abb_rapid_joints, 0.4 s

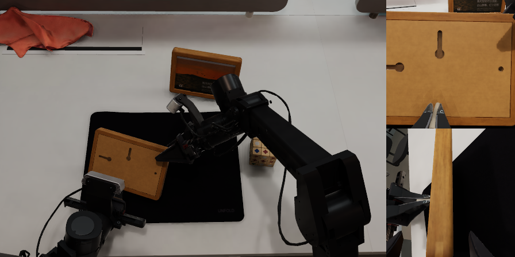R joints 20 126 98 -43 -61 -19, 384 4 94, -18 87 -46, 68 -23 -69, 62. L joints -41 96 19 55 -22 -7, 327 106 49, 89 -28 -36, -30 -95 1, 6. Camera 3 -23 857, 50 -4 -87, -2 -100 3
T_ROB_R: MoveAbsJ [20.4,126.3,97.5,-42.5,-60.6,-19.1], vmax, fine, tool0;
T_ROB_R: g_MoveTo 61.5;
T_ROB_L: MoveAbsJ [-41.1,95.5,19.3,55.5,-22.0,-7.4], vmax, fine, tool0;
T_ROB_L: g_MoveTo 5.9;

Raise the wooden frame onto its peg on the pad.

T_ROB_R: MoveAbsJ [21.8,127.1,96.4,-38.6,-60.2,-16.4], vmax, fine, tool0;
T_ROB_L: g_MoveTo 0.0;
